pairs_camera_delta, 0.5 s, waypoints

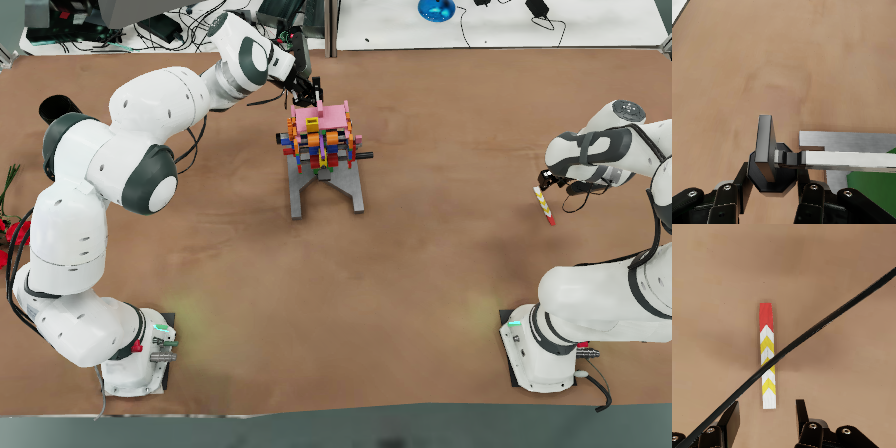R 621 -112 1228, 0 39 92, -97 21 -9, 50. L -60 -363 1220, 61 24 75, 13 91 -40, 36. Camera 1172, 0 -39 -92

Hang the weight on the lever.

R: position x=+0 y=+0 z=+0 grip=-1 | L: position x=+1 y=+10 z=-4 rotation rx=+0.4 ry=+0.4 rz=+0.3 grip=-36
